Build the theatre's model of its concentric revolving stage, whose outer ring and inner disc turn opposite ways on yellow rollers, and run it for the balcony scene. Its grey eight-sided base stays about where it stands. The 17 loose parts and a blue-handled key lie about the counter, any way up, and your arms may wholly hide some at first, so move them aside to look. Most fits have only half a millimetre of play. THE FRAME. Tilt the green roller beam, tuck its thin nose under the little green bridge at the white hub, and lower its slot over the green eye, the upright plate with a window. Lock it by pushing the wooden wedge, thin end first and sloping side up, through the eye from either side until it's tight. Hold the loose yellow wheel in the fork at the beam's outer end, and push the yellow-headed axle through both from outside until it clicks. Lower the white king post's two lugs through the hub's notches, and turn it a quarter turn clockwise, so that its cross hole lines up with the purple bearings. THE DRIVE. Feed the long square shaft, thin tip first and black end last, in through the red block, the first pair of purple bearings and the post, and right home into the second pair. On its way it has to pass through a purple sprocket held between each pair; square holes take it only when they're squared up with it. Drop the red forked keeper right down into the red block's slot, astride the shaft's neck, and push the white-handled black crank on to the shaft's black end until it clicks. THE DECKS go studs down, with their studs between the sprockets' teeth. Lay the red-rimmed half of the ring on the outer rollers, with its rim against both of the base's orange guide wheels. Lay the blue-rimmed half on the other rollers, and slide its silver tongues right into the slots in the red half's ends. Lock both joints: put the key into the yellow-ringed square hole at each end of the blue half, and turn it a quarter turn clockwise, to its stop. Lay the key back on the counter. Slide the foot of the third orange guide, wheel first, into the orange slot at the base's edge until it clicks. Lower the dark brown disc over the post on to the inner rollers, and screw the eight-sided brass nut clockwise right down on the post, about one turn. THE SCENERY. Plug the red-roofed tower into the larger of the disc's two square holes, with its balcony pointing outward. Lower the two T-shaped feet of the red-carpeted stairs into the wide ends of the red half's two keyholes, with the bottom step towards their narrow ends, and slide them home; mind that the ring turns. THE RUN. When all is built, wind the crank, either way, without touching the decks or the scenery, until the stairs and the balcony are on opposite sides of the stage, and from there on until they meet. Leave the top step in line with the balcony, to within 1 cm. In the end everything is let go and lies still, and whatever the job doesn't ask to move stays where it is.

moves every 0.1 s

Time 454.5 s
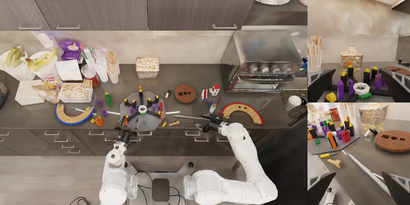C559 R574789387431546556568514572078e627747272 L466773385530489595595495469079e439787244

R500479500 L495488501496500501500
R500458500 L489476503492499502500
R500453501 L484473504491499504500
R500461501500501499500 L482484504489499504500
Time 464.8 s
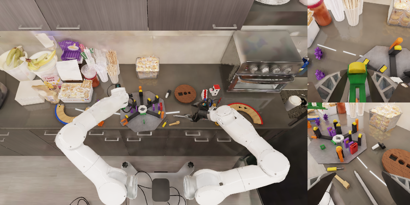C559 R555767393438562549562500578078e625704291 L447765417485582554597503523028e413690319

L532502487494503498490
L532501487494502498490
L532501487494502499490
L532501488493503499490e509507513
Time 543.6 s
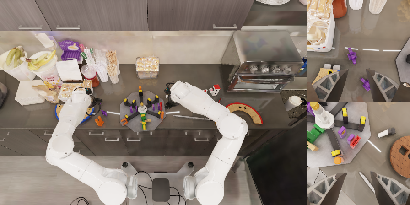C559 R530771405487596525570490571040e587688328 L403782419504587548600493503031e400703311

R535501498498491497500 L499505509499489502500
R533503497497491498500e507491489 L499505509499489502500
R535503497498489499500e502485487 L499505510499487502500e515493518
R536503498499491497500 L500505509498489502500e515493517
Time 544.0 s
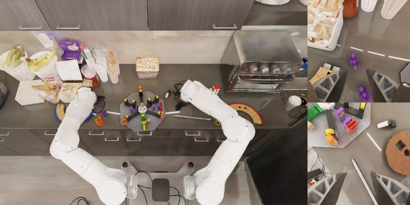C559 R543772403486597520557492582040e591686324 L403784423494588547598496521031e405701317

R535507497498491497500 L497506508498489503500
R535509497497488498500 L497507510500486503500
R532508498497491499500e502498497 L499505509500489503500
R530511498498491499500e503500498 L500502504499495501500
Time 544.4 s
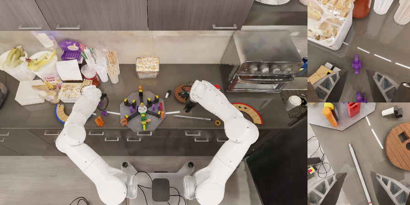C559 R556776401484598514543494590040e593686323 L403786426483588543593500536031e410701322

R532515498498489498500 L500500502
R528514498498492499500
R526518498498492499500
R526521497498490500500
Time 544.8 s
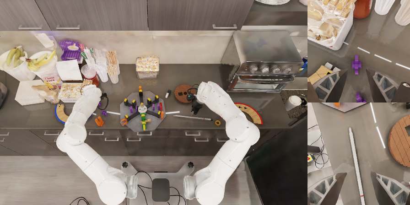C559 R566782400484598508528496596040e595688323 L402786426483588543593500537031e410701323

R526522497498492500500
R516512499499497499500
R512510499499497499500
R512511499499495500500
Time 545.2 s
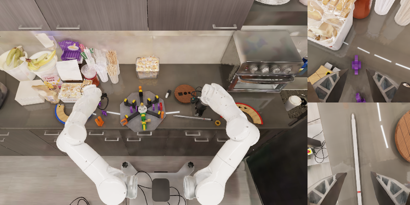C559 R572788399483598505520498598040e596692325 L402786426483588543593500537031e410701323

R513513498499496500500
R511510499
R509508499499498500500
R507507500
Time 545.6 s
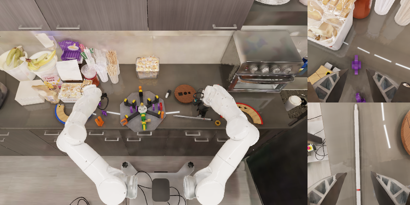C559 R576792399483598503516499599040e597694325 L402786426483588543593500537031e410701323

R507506500500499499500
R506505500500498499500
R506505500
R506506499499498500500
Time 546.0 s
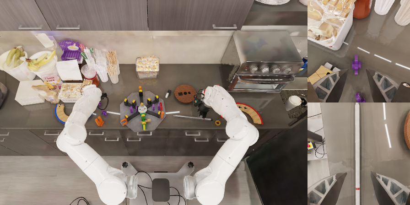C559 R577794399483598503513500599040e597695326 L402786426483588543593500537031e410701323

R505504500 Le497504498
R504501500 Le497504498
hold
hold
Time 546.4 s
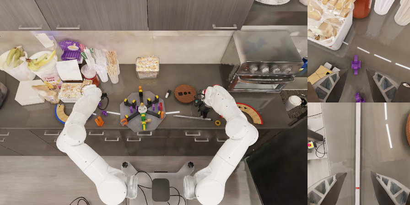C559 R578795398483598502512500599040e597696326 L403786426483589543593500537031e410702323

hold
L496509505
L494517508
L495517506
L497512507
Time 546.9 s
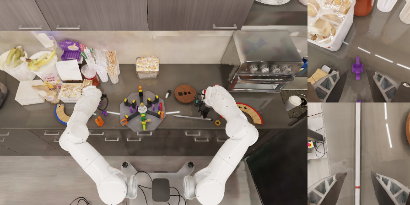C559 R579795398483599502512500599040e597696326 L401792428483589543593500537031e411705326

L498510507
L498509505
L498507505
L499506504
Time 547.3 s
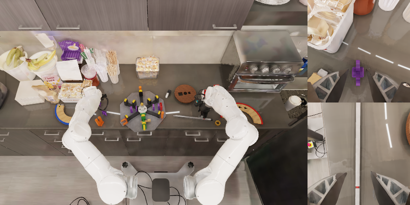C559 R579795398483599502512500599040e597696326 L400796431483589543593500537031e413708328

L499505503
L500506504
L500506504
L500505503
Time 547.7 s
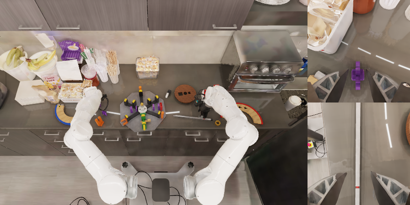C559 R579795398483599502512500599040e597696326 L399799432483589543593500537031e414710330

L500502502
hold
hold
hold
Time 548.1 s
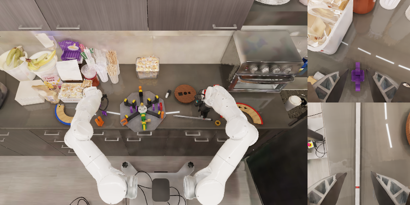C559 R579795398483599502512500599040e597696326 L399799432483589543593500537031e414710330

hold
hold
hold
R498511500500500500488
R496520500500501500488
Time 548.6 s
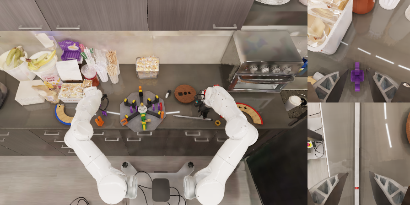C559 R579797399483599502513500599032e597697327 L399799432483589543593500537031e414710330

R495520499500500500494
R494515500
R495513500
R496512500
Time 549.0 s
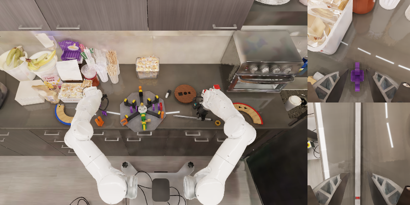C559 R577803398483599502513500599029e597699329 L399799432483589543593500537031e414710330

R496510500
R497507501
R497506501
R497506502
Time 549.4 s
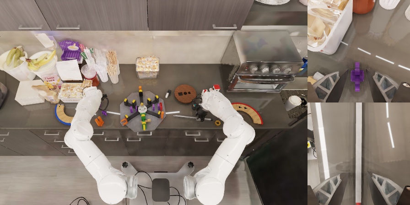C559 R577807398483599502512500599029e597701330 L399799432483589543593500537031e414710330

R497506502
R497506502
R498503501
R498501501
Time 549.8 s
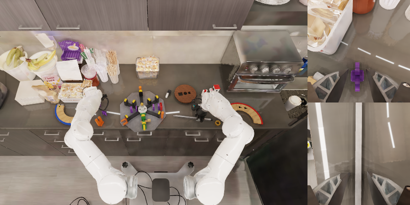C559 R577808398483599502512500599029e596702330 L399799432483589543593500537031e414710330

R498500501
R498500501
R498500501
R498500501
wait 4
